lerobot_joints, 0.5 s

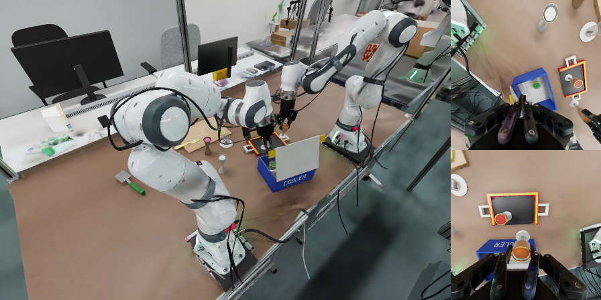R joints 50 -12 9 -146 14 132 70, 182 -138 193, -16 6 -99, -32 -95 -1, 43. L joints 76 34 -148 -157 5 138 -130, 78 125 252, -17 -20 -97, 77 -63 0, 0. Camera -352 753 964, 55 -46 -70, -64 -77 0
{"right_j1.pos": 50.4, "right_j2.pos": -12.2, "right_j3.pos": 9.5, "right_j4.pos": -146.1, "right_j5.pos": 13.7, "right_j6.pos": 132.3, "right_j7.pos": 69.5, "right_grip.pos": 50, "left_j1.pos": 75.7, "left_j2.pos": 34.1, "left_j3.pos": -147.5, "left_j4.pos": -157.1, "left_j5.pos": 4.9, "left_j6.pos": 137.6, "left_j7.pos": -129.5, "left_grip.pos": 0}

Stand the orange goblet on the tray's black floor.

{"right_j1.pos": 46.5, "right_j2.pos": -2.2, "right_j3.pos": 5.2, "right_j4.pos": -142.7, "right_j5.pos": 12.0, "right_j6.pos": 137.2, "right_j7.pos": 60.8, "right_grip.pos": 3, "left_j1.pos": 75.7, "left_j2.pos": 34.1, "left_j3.pos": -147.5, "left_j4.pos": -157.1, "left_j5.pos": 4.9, "left_j6.pos": 137.6, "left_j7.pos": -129.5, "left_grip.pos": 0}
